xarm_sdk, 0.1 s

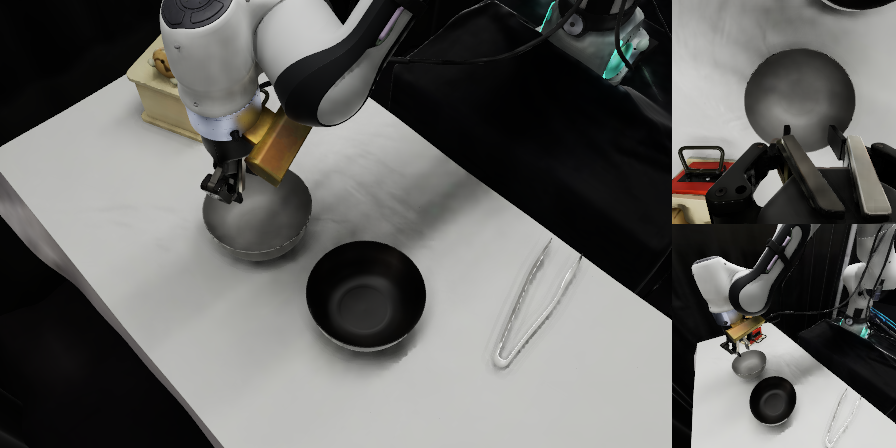R 631 -137 138, -6 -8 -99, 91 41 -9, 44. Camera 887 346 842, -37 -41 -84, -74 67 0
arm.set_servo_cartesian([630.6, -136.5, 138.1, -174.8, 2.9, 114.9])
arm.set_gripper_position(437)

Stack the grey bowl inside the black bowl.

arm.set_servo_cartesian([663.7, -108.5, 115.1, -170.5, 1.3, 123.5])
arm.set_gripper_position(439)
